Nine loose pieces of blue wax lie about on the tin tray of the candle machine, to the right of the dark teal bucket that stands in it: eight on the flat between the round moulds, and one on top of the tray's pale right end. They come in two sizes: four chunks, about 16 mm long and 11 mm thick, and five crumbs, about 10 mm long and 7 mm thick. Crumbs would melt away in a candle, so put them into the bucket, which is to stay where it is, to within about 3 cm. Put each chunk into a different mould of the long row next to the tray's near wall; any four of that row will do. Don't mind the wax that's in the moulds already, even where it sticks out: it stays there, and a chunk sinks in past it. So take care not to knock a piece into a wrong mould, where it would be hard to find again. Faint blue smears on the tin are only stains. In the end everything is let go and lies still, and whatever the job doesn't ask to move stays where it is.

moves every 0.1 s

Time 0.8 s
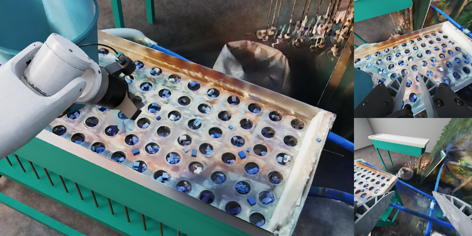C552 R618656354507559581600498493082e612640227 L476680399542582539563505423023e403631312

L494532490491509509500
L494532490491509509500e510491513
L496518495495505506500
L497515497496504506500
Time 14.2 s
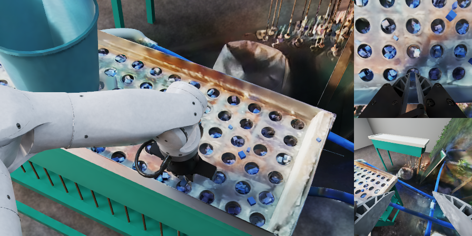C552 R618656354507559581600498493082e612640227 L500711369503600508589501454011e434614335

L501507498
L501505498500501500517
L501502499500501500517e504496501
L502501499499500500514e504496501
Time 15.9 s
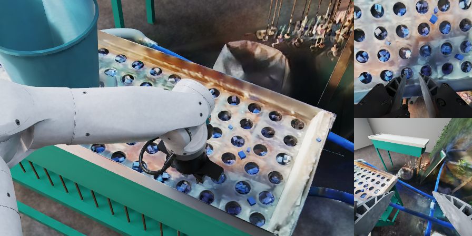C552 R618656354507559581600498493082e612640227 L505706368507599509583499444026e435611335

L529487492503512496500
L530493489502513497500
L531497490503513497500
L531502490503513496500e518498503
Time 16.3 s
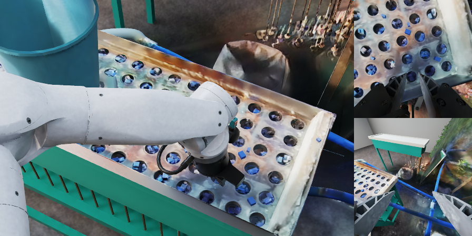C552 R618656354507559581600498493082e612640227 L516703365512599512573499431026e439610336

L530506488502514496500e518499503
L516505494502508499500
L514504495502507499500
L515505495502509498500
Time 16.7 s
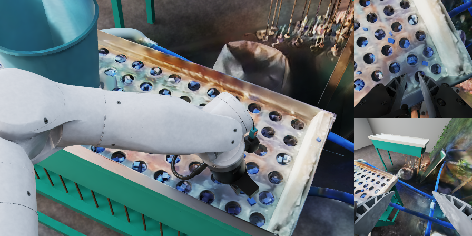C552 R618656354507559581600498493082e612640227 L526704362519597513560499420026e445610337

L517505493501509497500
L510504496500505499500e510494501
L508503497500504499500e511491500
L508501500502505499500
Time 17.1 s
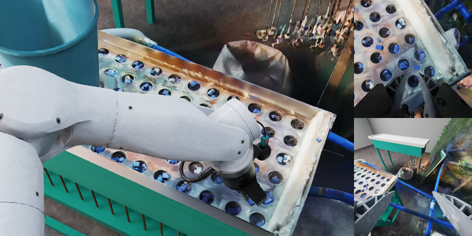C552 R618656354507559581600498493082e612640227 L531706360523597511553498415026e448609337

L507501500502505499500
L507502499501504499500
L506503499501503499500
L506503498501503499500e509493500
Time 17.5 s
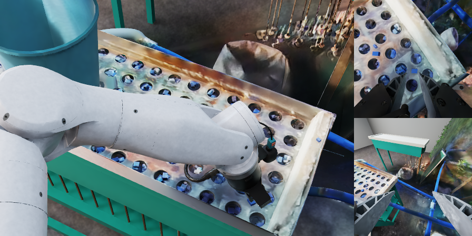C552 R618656354507559581600498493082e612640227 L534706359525596512548498412026e450609337

L507503497501504499500e510491500
L504501501501503500500
L501500502
L499500502
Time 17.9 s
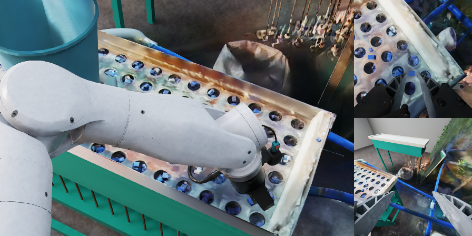C552 R618656354507559581600498493082e612640227 L536706359526596512545499411026e452607337

hold
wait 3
L499506501500501501500
L499512502
L500516500500502500500
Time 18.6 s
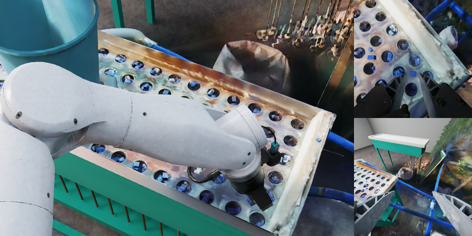C552 R618656354507559581600498493082e612640227 L536709360526596512543500410026e453608337

L501517499
L501513499
L501509499e507500500
L501504499499500500482e506497500
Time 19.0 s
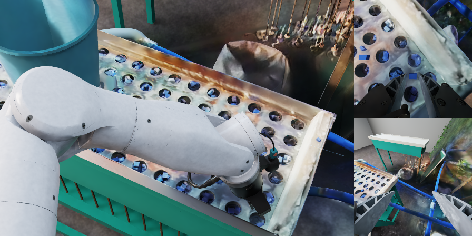C552 R618656354507559581600498493082e612640227 L536713359526596511543499410023e455610338

L501501500500500501482
L501499501500500500490
L500500500500500500494
L500500500500500500494
L500500500500500500494
L498482499
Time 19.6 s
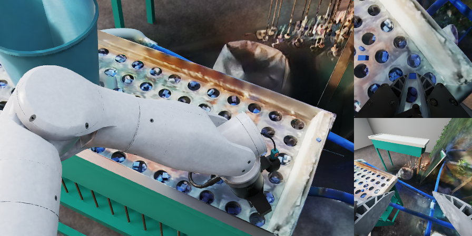C552 R618656354507559581600498493082e612640227 L536713359526596511542499409015e456609338

L496465499
L499471501
L501489501
hold
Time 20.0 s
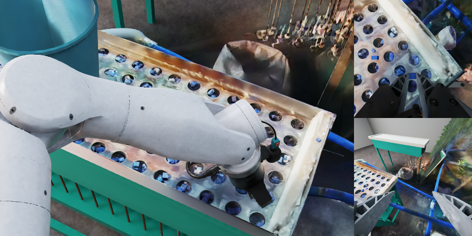C552 R618656354507559581600498493082e612640227 L535704359526596511542499409015e453604337

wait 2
L493500497498494503490
L487501495496488507490
L485503496495486509490
L486505496495486509490
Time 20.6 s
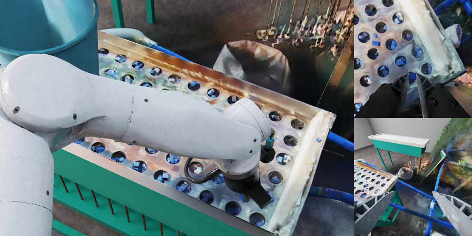C552 R618656354507559581600498493082e612640227 L530706357514599508558498418015e454603337

L491504499498492505490
L495507500498494504490e513494498
L495509500497492505490e516495498
L496509501498493505490
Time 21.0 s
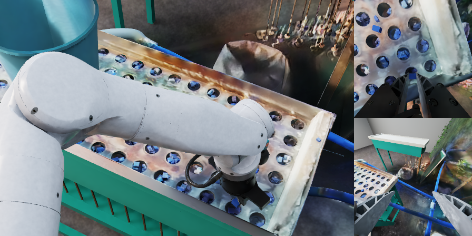C552 R618656354507559581600498493082e612640227 L527709356507600504566499425015e459602337

L497507501499494504490
L498508500499496503490
L500509500
L500509500500498501490
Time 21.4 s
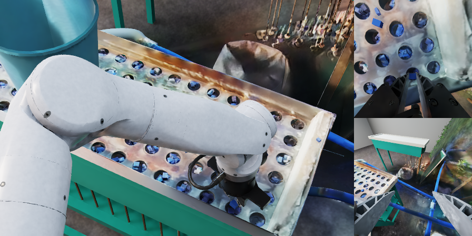C552 R618656354507559581600498493082e612640227 L526711356503600503570500428015e461603337

L499509499
L500506500499499501514
L500503500499500501512e505498499
L501501500500500500509e504496499
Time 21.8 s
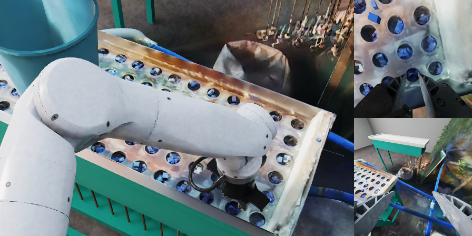C552 R618656354507559581600498493082e612640227 L526713356502600502571500430026e463604337

hold
hold
hold
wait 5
L500494502500501499500
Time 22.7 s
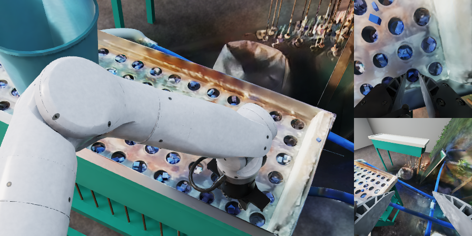C552 R618656354507559581600498493082e612640227 L526713356503600503571500429026e463603336

L501488504501502498500
L503483514502504497500
L505481521502506497500
L506484530503506496500
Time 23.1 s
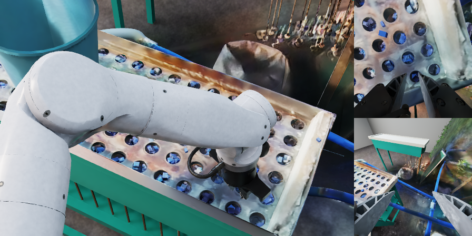C552 R618656354507559581600498493082e612640227 L528707361507600505565499424026e461602336

L507488534503506495500
L507495535503506494500
L507501535503507494500e506504500
L502503520501504497500e509498499
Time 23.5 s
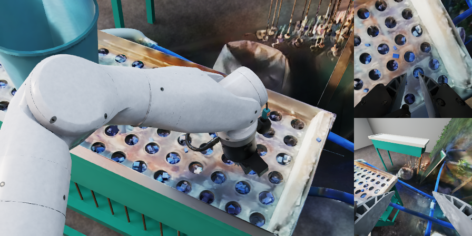C552 R618656354507559581600498493082e612640227 L531705373515599507557497418026e461603337

L500503520503504498500
L504503522503505497500
L503505522503504497500
L501505512501503498500
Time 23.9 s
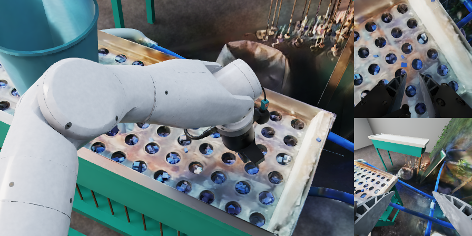C552 R618656354507559581600498493082e612640227 L532706381520597510551499414026e464604336

L500504509501503498500e508498498
L501503511501503498500e509498498
L500501513502503499500
L501500512502502499500
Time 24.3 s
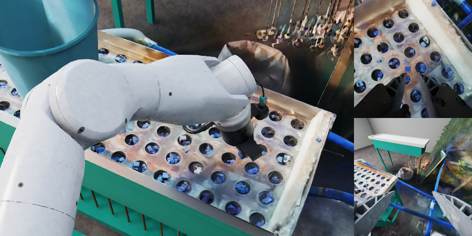C552 R618656354507559581600498493082e612640227 L533706385523597511547498412026e466604336

L500503508501502499500
L501503508
L500503508501502499500
L500503507
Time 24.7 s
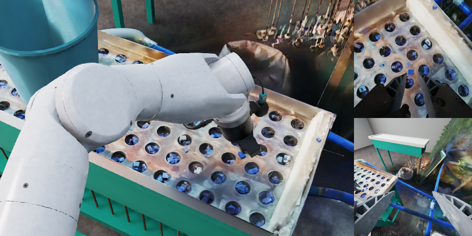C552 R618656354507559581600498493082e612640227 L533707388525596511544499410026e467606336

L499503504
L499502502
hold
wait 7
L501506500500501499500
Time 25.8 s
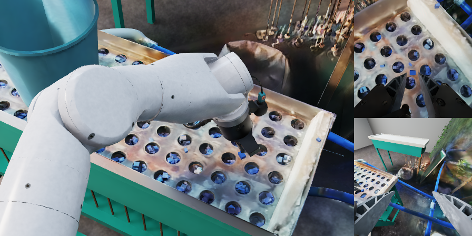C552 R618656354507559581600498493082e612640227 L533707389526596511544499410026e468607336

L501512501
L501515500
L502514499
L502510499
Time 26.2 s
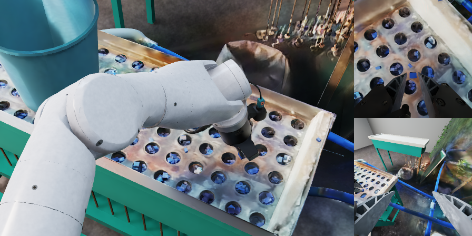C552 R618656354507559581600498493082e612640227 L534712389526596511543499410026e469610336

L501507500
L501503500500501500483
L500501500500501500483
L500500500500500500490
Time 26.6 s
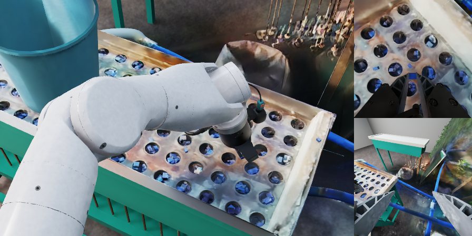C552 R618656354507559581600498493082e612640227 L534714389526596511542499409015e469611336

L500500500500500500494
L501500500500500500494
L501500500500500500494
L498482499
L496465498
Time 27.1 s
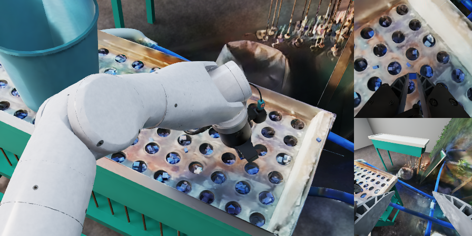C552 R618656354507559581600498493082e612640227 L533710388526596510542498409015e469609336

L497470502
L500487502
hold
hold
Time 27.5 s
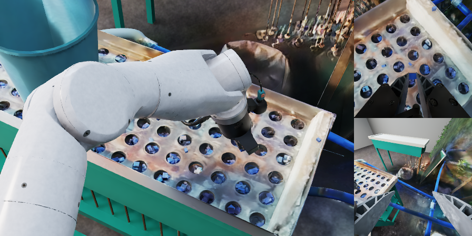C552 R618656354507559581600498493082e612640227 L533705389526596511542499409015e466604336

hold
L494498493499495501490
L488498486498490503490
L484497478497488503490
L482497475497486504490
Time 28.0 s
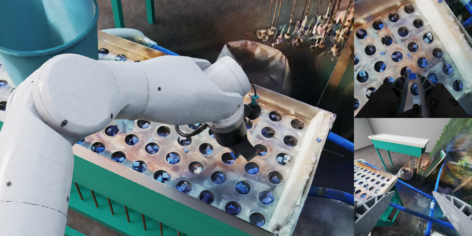C552 R618656354507559581600498493082e612640227 L527705382520597512556498417015e461602336

L480497474497485504490
L480497474497486504490
L480499475496486504490e490485497
L480502476497485504490e493486497
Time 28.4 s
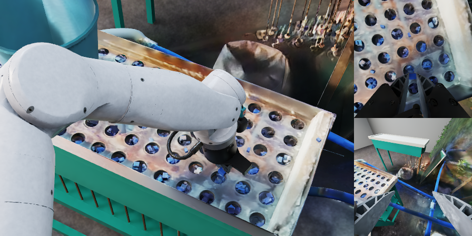C552 R618656354507559581600498493082e612640227 L520705372512599510573498432015e455597336

L486502487499491503490
L489504488498493503490
L489505489498491503490
L488506487498492503490
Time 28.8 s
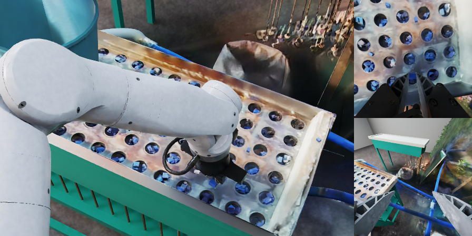C552 R618656354507559581600498493082e612640227 L515707366507599508581499442015e454595335

L492503492499495501490
L495505495500495501490
L496507497500495501490
L496508496499496502490
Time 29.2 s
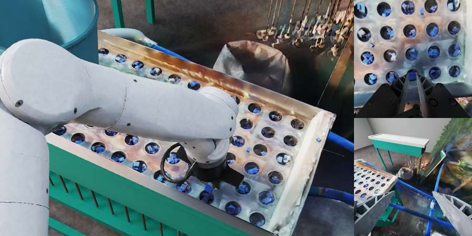C552 R618656354507559581600498493082e612640227 L513709364505600507585500448015e454595335

L496507495499496502490e496510502
L498507498e495512503
L501508498
L500509499
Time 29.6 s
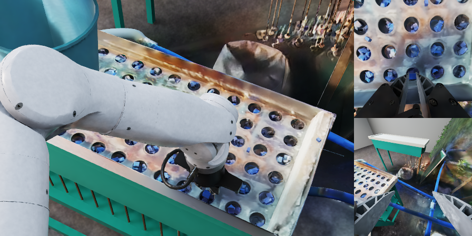C552 R618656354507559581600498493082e612640227 L512711363503600507586501450015e453598336

L500506500
L501503500500500500514
L501501501500500500508
L501500501500500500505e497504501
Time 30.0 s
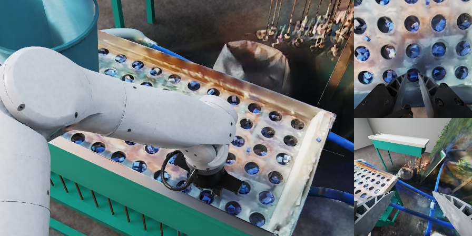C552 R618656354507559581600498493082e612640227 L512713363503600507587501450023e453599336

Le497504501
hold
hold
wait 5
L499493502502495500500
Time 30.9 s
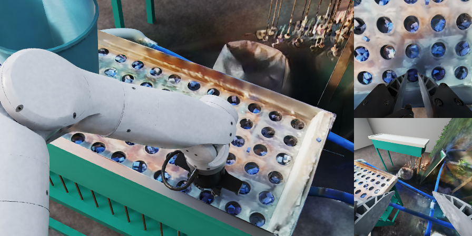C552 R618656354507559581600498493082e612640227 L512713363503600507587501451023e452600336

L499485504504490500500
L498480510505486499494
L497479516506484499494e484500499
L494484521506483499500e483508501
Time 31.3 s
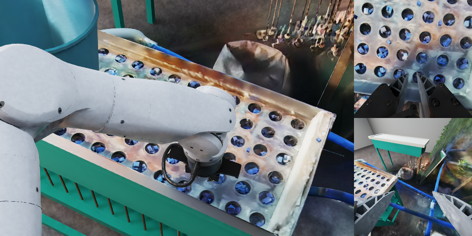C552 R618656354507559581600498493082e612640227 L510705368500599516595505470018e449599336

L495489519505483498500
L492495522506483499500
L492497524506483499500e492516502
L492501524506483499500e491523503
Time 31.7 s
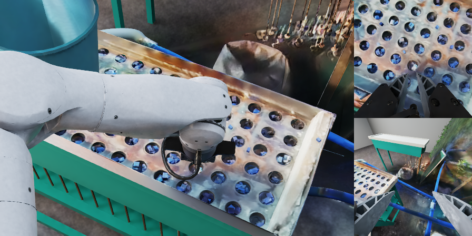C552 R618656354507559581600498493082e612640227 L507703378496597524600505495018e445602336

L493505523505482499500
L496504512503490500500
L497504511503492500500e497517501
L497504513504490499500e496522501
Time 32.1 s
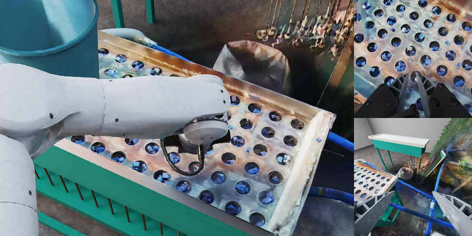C552 R618656354507559581600498493082e612640227 L504704384492595529599506509018e445608337

L496506512503489498500
L498504507501494499500
L498502506501495500500
L499502506502495500500e500515500
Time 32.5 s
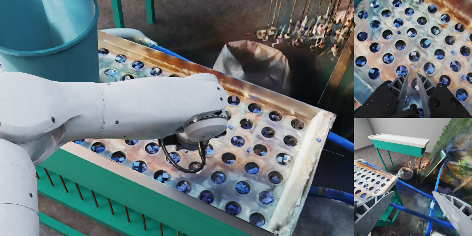C552 R618656354507559581600498493082e612640227 L502706388490595531598504521018e444612337

L500503506502495500500e499517500
L499505504501494499500
L498503506501494500500
L499502506502495500500
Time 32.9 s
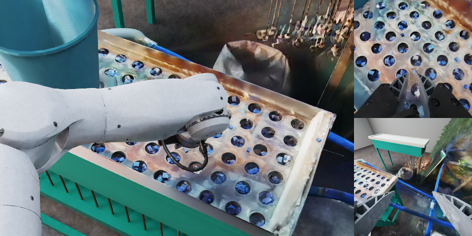C552 R618656354507559581600498493082e612640227 L501707391487594533595503530018e444617337

L501501504502496500500
L501501501
Le499506499
Le498506499
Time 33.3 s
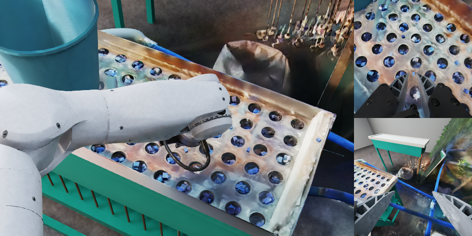C552 R618656354507559581600498493082e612640227 L501707392486593534595503532018e445618337

hold
hold
hold
hold
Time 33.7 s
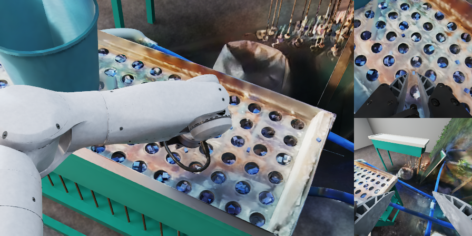C552 R618656354507559581600498493082e612640227 L501707392486593533595503532018e445618337

hold
hold
hold
hold
L500506501
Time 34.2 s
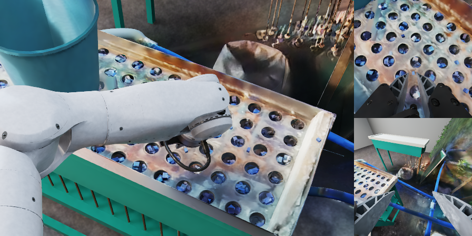C552 R618656354507559581600498493082e612640227 L501707392486593534595503532018e445619337

L501512503
L501514502
L501514501
L500511501
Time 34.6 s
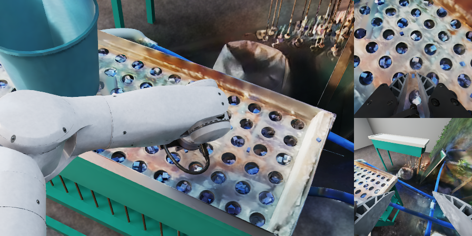C552 R618656354507559581600498493082e612640227 L501712393486593534594503533018e446621337

L501508500e499509499
L501504500500501500482e498507499
L502502498499501499482
L500500500500500499494
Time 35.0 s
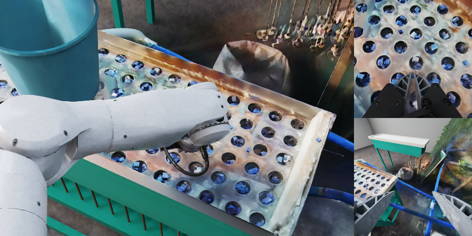C552 R618656354507559581600498493082e612640227 L501713393486593533595503532006e446623336

L501500500500500499495
L501500500500500500495
L501500500500500500495
L502482497
L504465494
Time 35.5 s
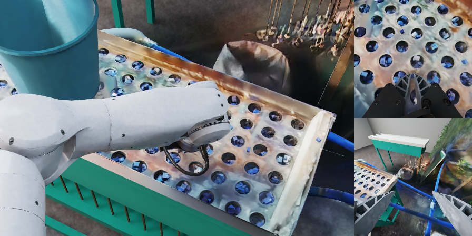C552 R618656354507559581600498493082e612640227 L501710392485593533595504532006e445622336

L505470498
L502488501
hold
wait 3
L491492506501500500495
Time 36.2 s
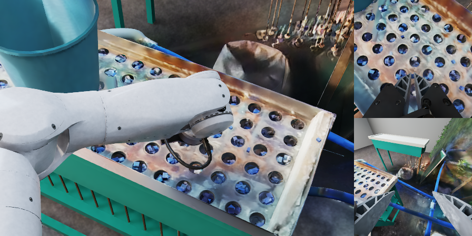C552 R618656354507559581600498493082e612640227 L502704392486593534595502532006e443619336

L483484513502501500495
L472472522504501501495
L466464526506501501495
L463459528508501500495
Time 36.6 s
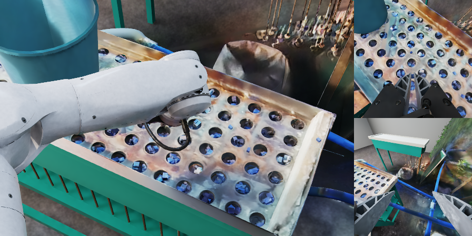C552 R618656354507559581600498493082e612640227 L492695398486591538595502530006e436614335

L463458526508501500495
L464458525508501500495
L465457525509501500495
L466456525509501500495
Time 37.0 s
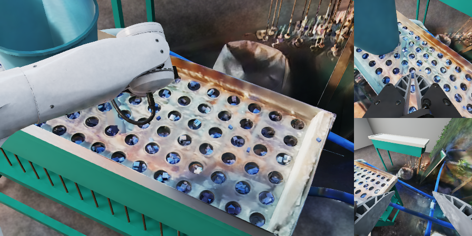C552 R618656354507559581600498493082e612640227 L476677409486586550596500528006e423608330

L467455524508501500495
L467455525507501500495
L467455525507501500495
L465456527507500500495
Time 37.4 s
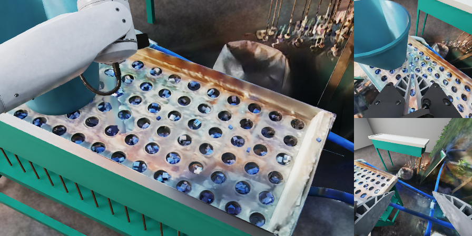C552 R618656354507559581600498493082e612640227 L462660418486580558597498526006e416604326

L463458528506500500495
L466468526504500500495
L470477523
L471488521
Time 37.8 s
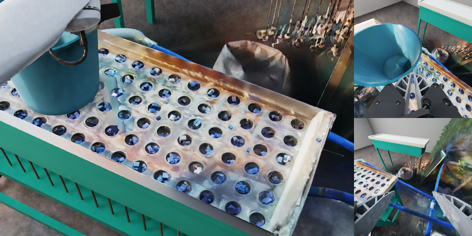C552 R618656354507559581600498493082e612640227 L449649427486578561597498525006e413602324

L470494521502500500495
L470504520
L469513518
L471521515498499501495
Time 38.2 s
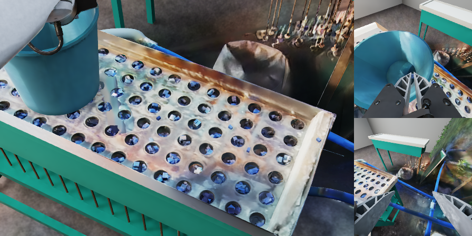C552 R618656354507559581600498493082e612640227 L438651435486577563597497525006e413603324

L473525514
L477528513498500501495
L477530511497501501495
L478530510496501502495
